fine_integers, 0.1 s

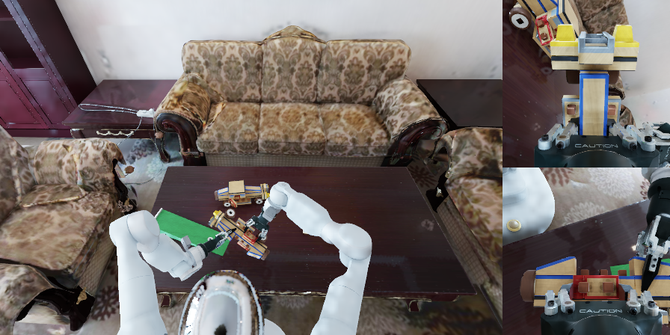R 531 -3 173, -20 48 -85, 46 82 35, 63. L 568 76 168, 69 -69 -23, -6 -37 93, 31. Camera -81 -59 1262, 70 4 -71, 3 -100 -3
53078,-279,17336,-5909,-26912,-6327,6327,56782,7646,16760,18189,4471,7700,3129

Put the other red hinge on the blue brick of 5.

52873,-199,16851,-5860,-26891,-6299,2268,56796,7253,17186,18045,4426,7746,0
